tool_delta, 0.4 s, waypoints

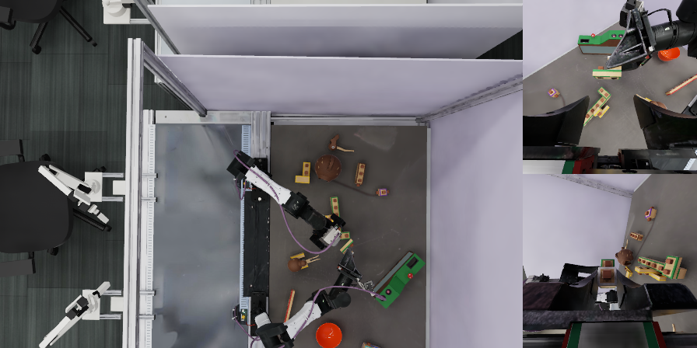R 310 1769 -276, 50 9 86, 13 97 -18, 31. L 245 1751 -215, 69 37 -62, -66 -2 -75, 88. Camera 2009, -3 100 2, 100 3 0

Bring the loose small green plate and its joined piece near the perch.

R490487494504499499469 L508499502497508504501
